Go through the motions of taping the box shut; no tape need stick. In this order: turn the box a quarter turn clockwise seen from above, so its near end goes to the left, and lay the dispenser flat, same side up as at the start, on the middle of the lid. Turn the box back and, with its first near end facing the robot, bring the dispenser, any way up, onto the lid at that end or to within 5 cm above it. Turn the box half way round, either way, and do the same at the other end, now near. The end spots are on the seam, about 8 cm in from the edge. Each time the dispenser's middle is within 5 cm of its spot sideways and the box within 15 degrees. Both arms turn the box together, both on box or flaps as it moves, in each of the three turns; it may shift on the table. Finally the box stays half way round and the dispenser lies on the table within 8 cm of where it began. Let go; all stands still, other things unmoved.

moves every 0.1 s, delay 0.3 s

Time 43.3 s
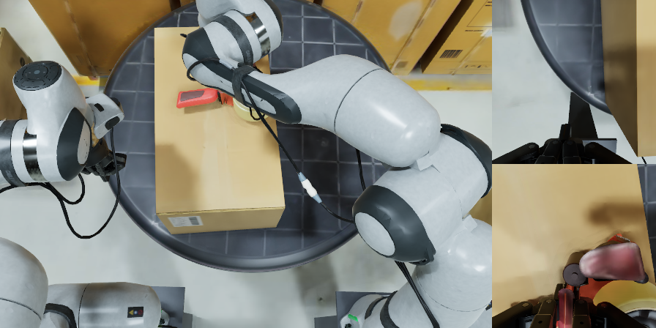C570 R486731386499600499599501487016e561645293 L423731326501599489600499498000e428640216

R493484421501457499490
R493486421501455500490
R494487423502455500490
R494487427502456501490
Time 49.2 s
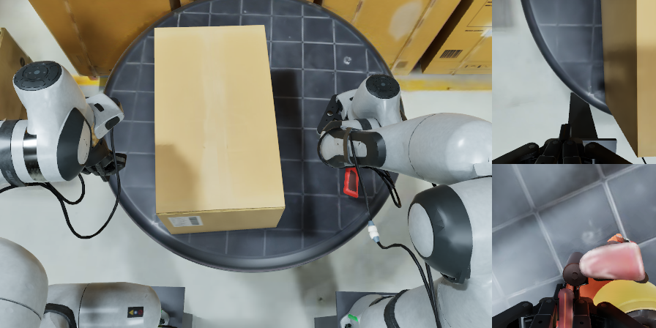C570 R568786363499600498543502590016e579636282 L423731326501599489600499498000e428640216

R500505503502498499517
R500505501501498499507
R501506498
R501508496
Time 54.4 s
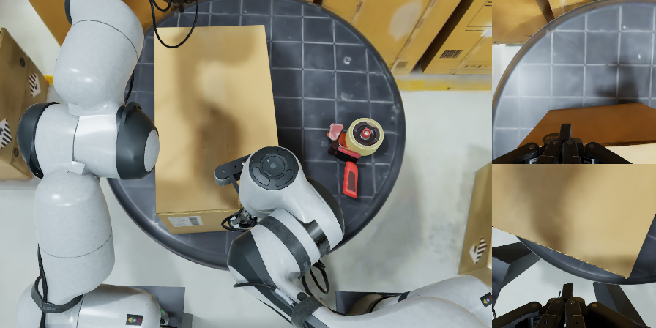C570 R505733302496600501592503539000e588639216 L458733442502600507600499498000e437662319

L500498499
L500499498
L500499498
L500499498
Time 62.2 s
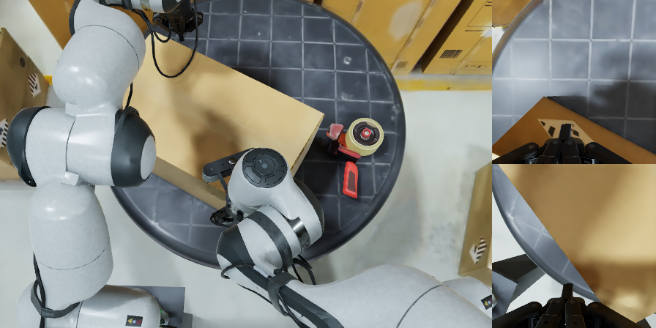C570 R495746309487599503591511540000e580634227 L457748430500600500600500498000e437656313

R506502510499497497500 L491501489
R513501512498497495500 L484502491
R518501514498497493500 L478502491
R527501519497497490500 L468502487
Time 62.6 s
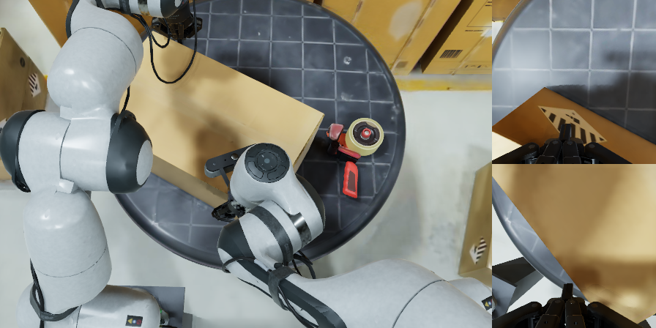C570 R496746311487599503592510538000e579634228 L456747425500600499600500498000e436653310

R535501525497498488500 L460502481
R542501535497498491500 L450501473
R545501542497499494500 L444501465
R547501551498498497500 L441500456500503499500
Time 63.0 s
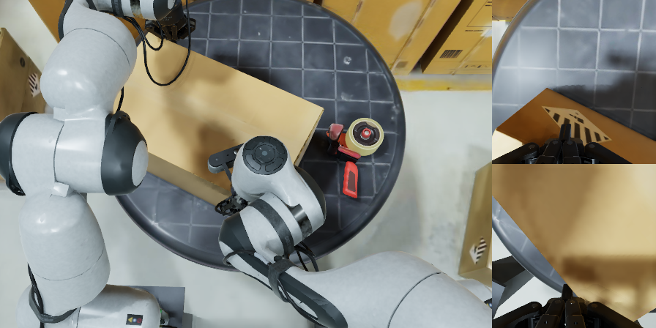C570 R500747314494600503592505540000e578633230 L451747424500600500600500500000e434651309

R548501556498498498500 L442500448500503499500
R544501562498497499500 L446500442500503499500
R538501567498497499500 L451501439501503498500
R529502572498497499500 L458500436502503498500
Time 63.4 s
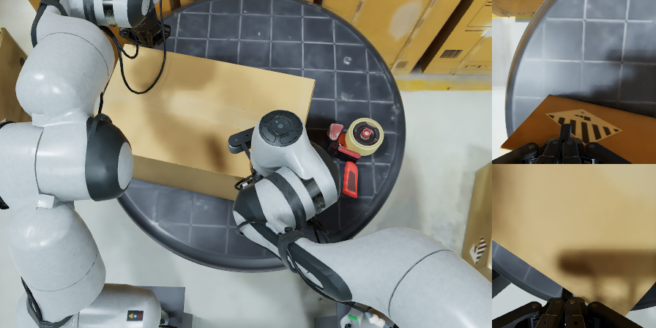C570 R511747324499600502592500538000e577633233 L437747420499600499600501500000e431647305

R522503576498497500500 L463500433502502498500
R515505578498497500500 L470500428502502498500
R510506580498497500500 L475500425502502498500
R503506581498497500500 L482500422502503498500
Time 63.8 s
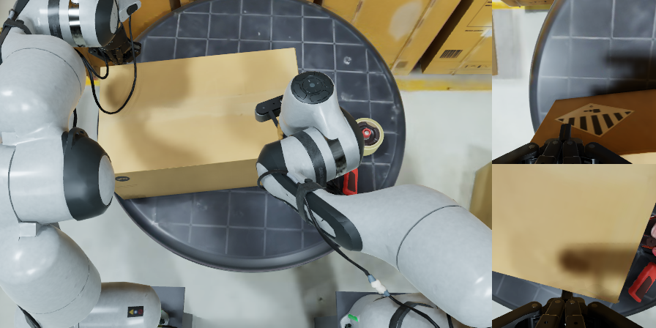C570 R527746344500600501592499538000e576631244 L418747405498600498600502500000e426640293

R498505581498497500500 L487500419503503498500
R491505581498497501500 L494500418503503498500
R487504580498497500500 L499501417503503498500
R480503579498497500500 L507501417503503499500
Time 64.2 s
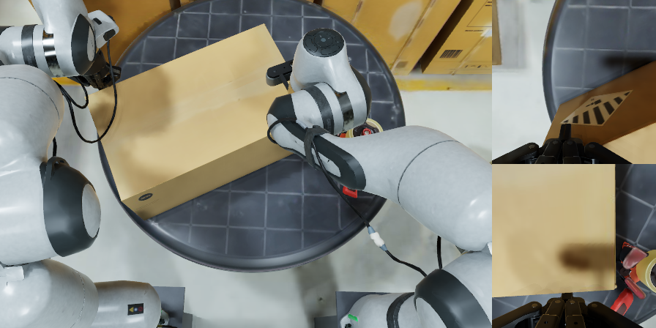C570 R532746366501600501593499538000e575632263 L408747386498600497600502500000e425634278

R474503579498497500500 L513501418503503499500
R466503577 L521501421503503498500
R459504576499499500500 L527501422502502498500
R451504573502500500500 L535501425500502498500
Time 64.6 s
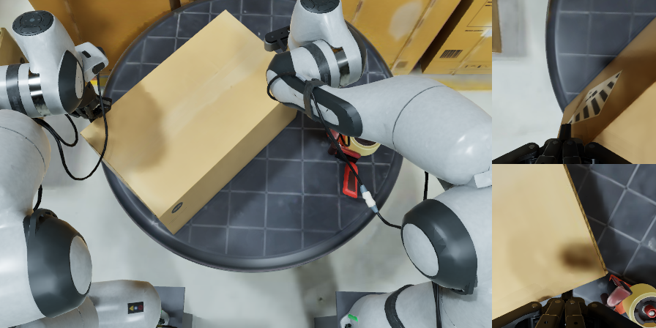C570 R530747388500600502592500540000e575638284 L406746365498600497600502500000e426631259

R445504571504500501500 L541501427499501498500
R438504566510500504500 L549500433496501499500
R434503563515500507500 L555500438494500499500
R444501548514500507500 L550500454495500498500
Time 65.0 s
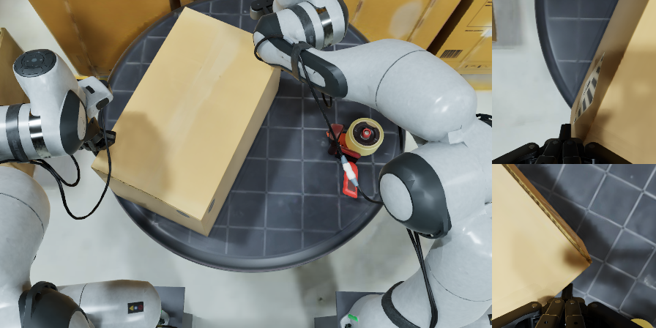C570 R523747407498600502591500541000e573648300 L411747347499600496600501499000e428632241

R456500534511500506500 L542501469498500497500
R484497518505500502500 L520501484501499495500
R506495509501500499500 L502501493502499494500
R521493503498500497500 L489500498503499493500
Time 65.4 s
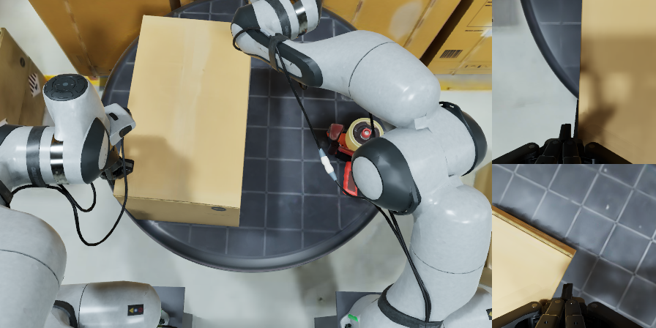C570 R505748427492598515591501541000e566660312 L422746327495599487600505497000e431636224

R529493499496500496500 L480499500503499493500
R524493496496499496500 L483499501503500494500
R515493495497498497500 L489499501503502495500
R506493494498497498500 L496498502503503496500
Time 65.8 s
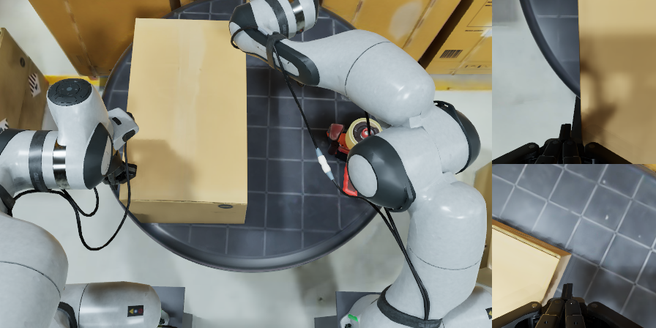C570 R505748430492598517592501539000e565662313 L423746325496599486600504499000e430637222

R502494493498497498500 L500498503503503497500
R501494493498496498500 L500498503503503497500
R501494493499496498500 L500499503503503497500
R500494495499497499500 L500499503503502497500
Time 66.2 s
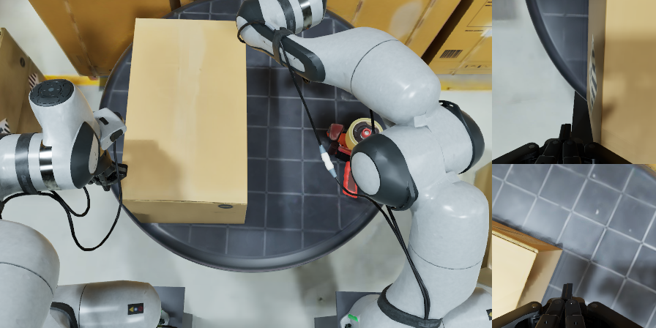C570 R510748431493599516593501538000e567662314 L419746325498599486600502501000e431637222

R500496496 L501499502503501498500
R500498497 L503499501
L504500500
L504501499
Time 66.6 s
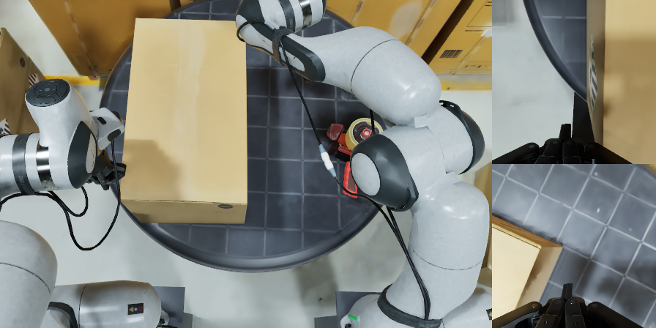C570 R510747430494599514592500540000e567661313 L419746326499599487600500499000e430637222

L504502498
L504503498
L504502499
L503501500
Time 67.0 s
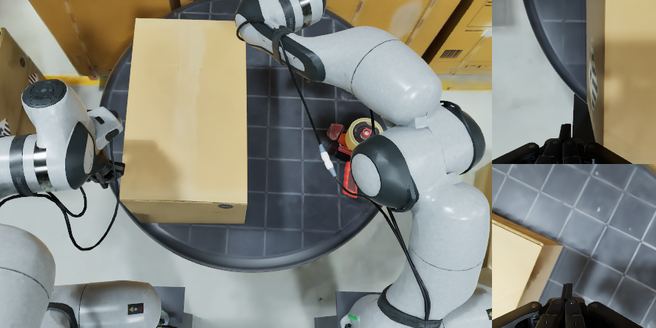C570 R510746429494599514591499541000e567661313 L418745326500599489600500498000e430638221

L503500500
L502500501
hold
hold
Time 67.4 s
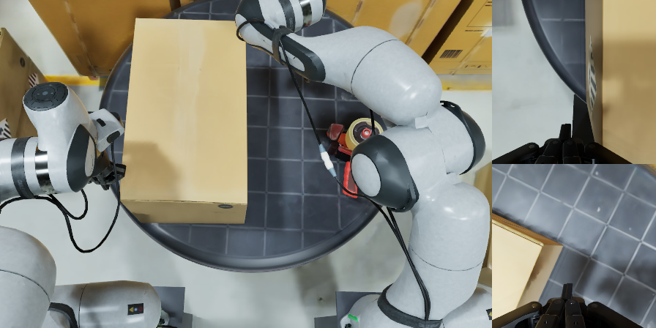C570 R510746429494599514591499541000e567661313 L419746326500599489600500498000e430638220

hold
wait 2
R506503494500498500500 L492496505500500500514
R513506487500496499500 L484491509501500500512
R529513471499491498514 L463481520503500500540
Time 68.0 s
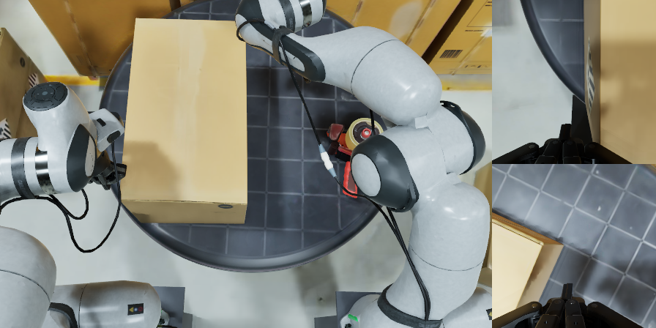C570 R510746429494599514591500541000e567661313 L419746326501599489600499498000e430638220

R543517456499487498506 L444472529505501501531
R555521442499484497510 L427466535505501502540
R562522431499482496500 L419466537504501504540
R563523424498481496510 L430475532502500504540
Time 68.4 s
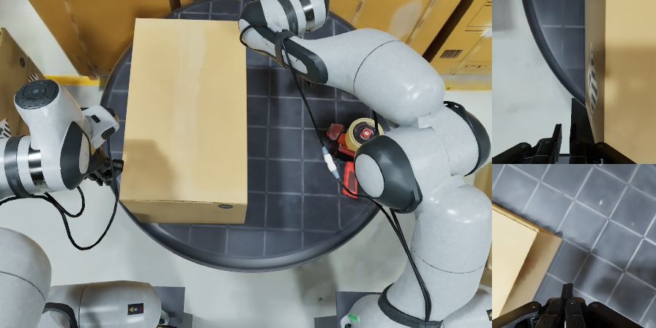C570 R512749427495599512590499544001e568660312 L418744328502600492600498499014e430638220

R562523422498480496505 L443484527499501504535
R561523422499479497510 L461495518497501504522
R560523424499479497505 L474501511495502504509
R560523426499480497510 L481504506495502504500
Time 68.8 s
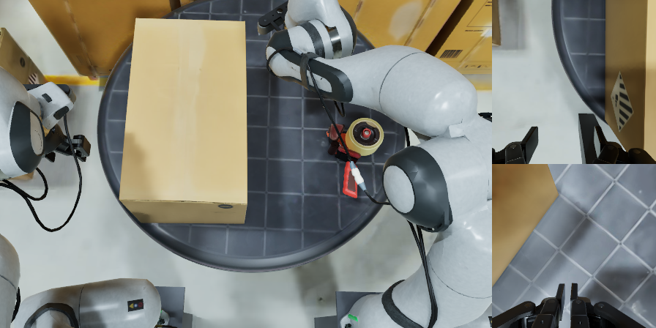C570 R531758408496600507579499561013e576648301 L399731338504600503600496499074e429637223

R559523427499480497505 L483505503496502504500
R556521431499480498509 L484504502496501504500
R553520435500481498505 L484503502496501504500
R542514449501484498506 L487503502497501503500
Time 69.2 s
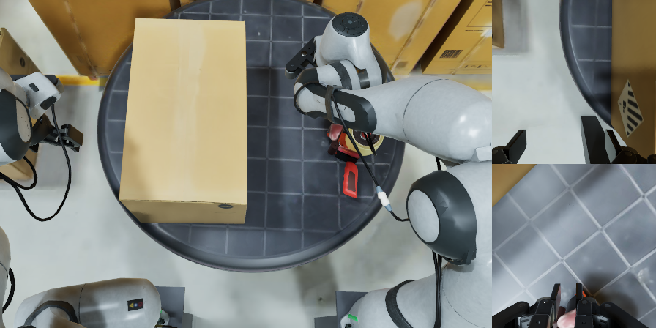C570 R550768387498600502564500577023e580639288 L395730342504600503600496499089e428635228

R532508461501488498500 L490503502497501502500
R517501478502492499500 L495502501
R506496490502495499500 L498501500
R500494498503497499500
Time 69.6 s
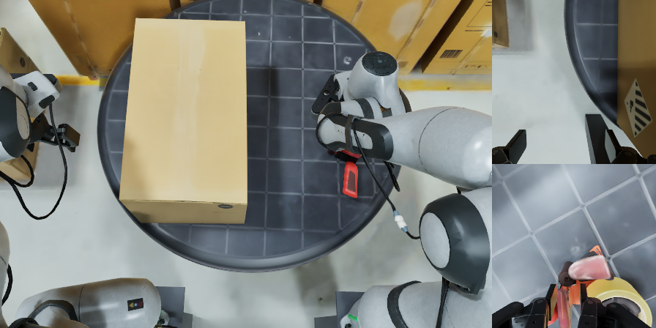C570 R564775369499600498551502586030e581635279 L392730342501600502600499498089e428634230

R499495501503498500500 L502498498
R498495501 L502498498
R498496501 L502498498
R499496500 L502498497
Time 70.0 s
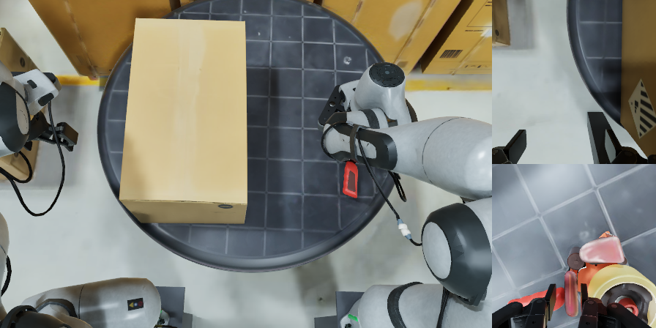C570 R568776363500600498546502589032e581634275 L391731343500600500600500498089e427633233

R499496499 L502498497
R499498499 L502498497
L502498497
L502498498
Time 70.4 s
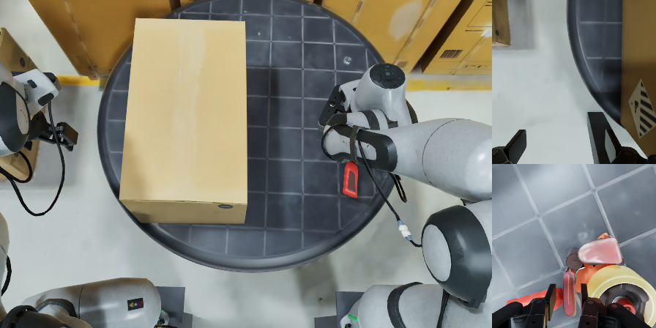C570 R568776364500600500545500589032e581634274 L391731343500600500600500498089e427633233

L502498498
L501499498
hold
hold
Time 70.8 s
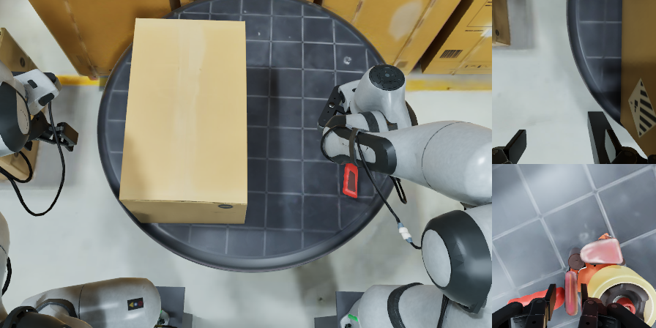C570 R567775363500600500544500590032e581633273 L391731343500600499600500498089e428633233

L501502499
L501502499
L501502499
hold
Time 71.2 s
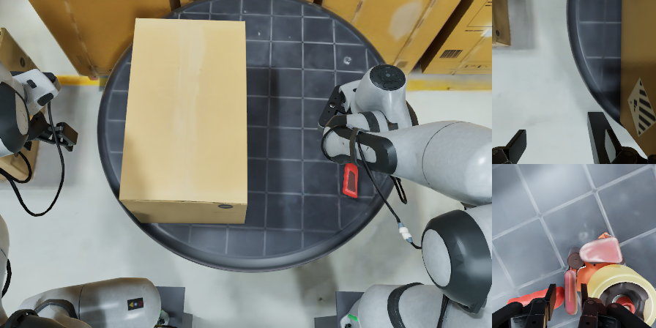C570 R568775363500600500545500590032e581633273 L391730342500600500600500498089e428634232

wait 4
R499507501
R500514501
R500523501
R501531501
R502534501
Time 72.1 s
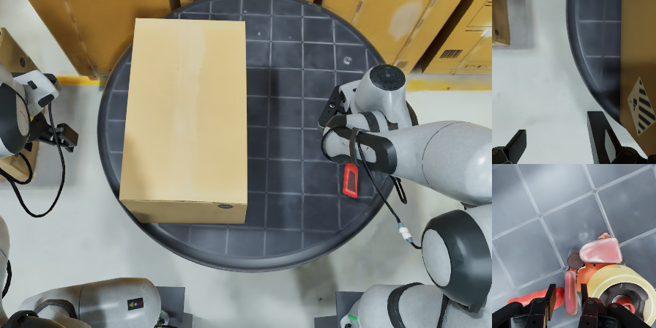C570 R568775363500600501545500590032e581633273 L391731342500600500600500498089e428634232

R504535502
R505529502
R505523503499501497500
R504514503500502497500
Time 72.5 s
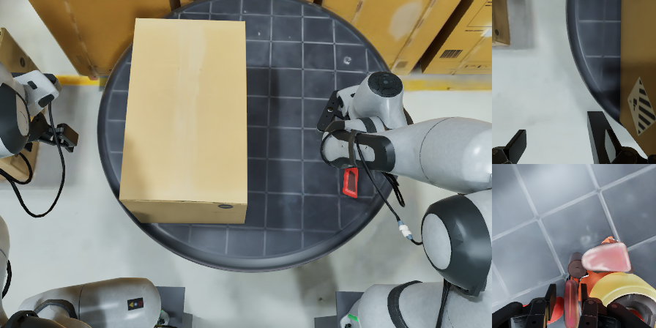C570 R567782363498600501544500590032e582635279 L391731342500600499600500498089e428634232

R503507504500502497500
R502503505500501497468
R502502505500501497468
R502502504500501497470
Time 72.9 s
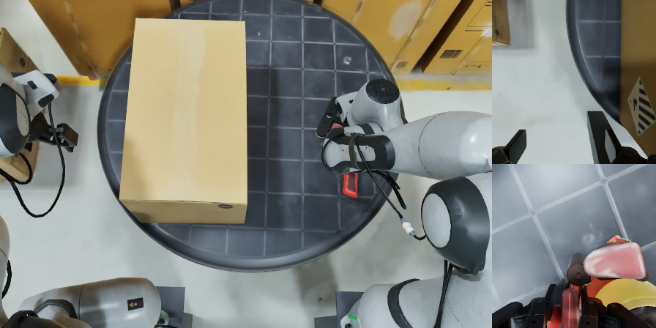C570 R568788363498600500544501590032e583637284 L391731342500600500600500498089e428634232

R502503502500501497484
R501501502500501498484
R501499502500501499484
R501488502
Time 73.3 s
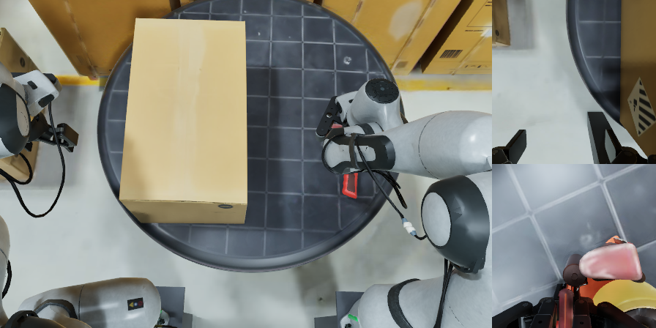C570 R568788363498600500544501590016e584637284 L391731342500600500600500498089e428634232

R501478502
R501467502
R501457502
R501459502
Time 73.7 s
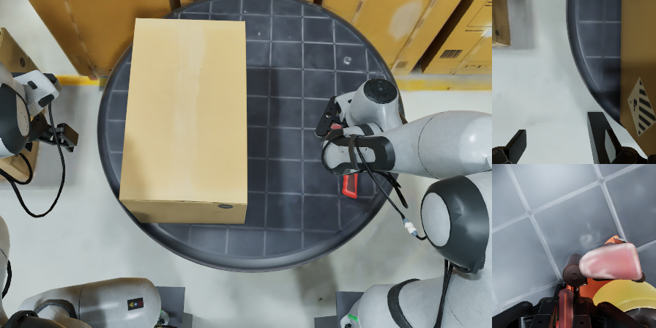C570 R568788363499600500544500590016e583637284 L391731342500600500600500498089e428634232

R500466500
R500475498
R499482496
R499485496
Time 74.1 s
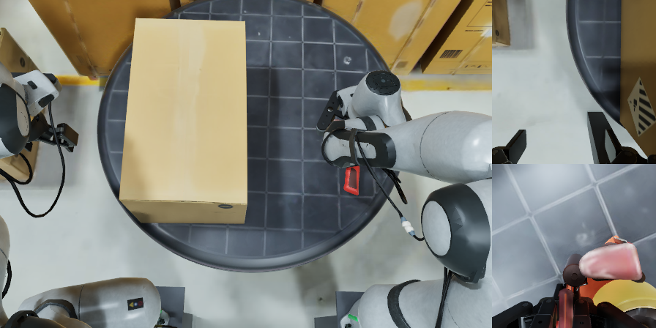C570 R568783365500600499545501589016e583636281 L391731342500600500600500498089e428634232

R499485496
R500486497
R500488497
R501492497
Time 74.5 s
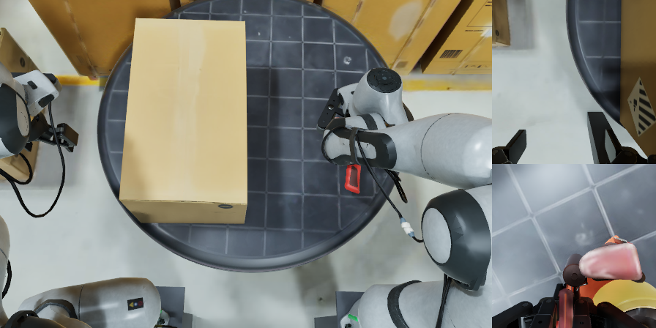C570 R568781365500600499545501589016e582635279 L391731342500600500600500498089e428634232

R501497498
hold
R500503500
R500503501
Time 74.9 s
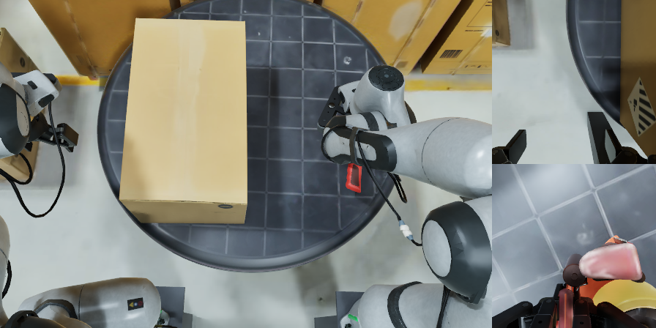C570 R568777364500600500545500590016e581634275 L391731342500600500600500498089e428634232

R499503502
R499502503
R499502503
R499502503
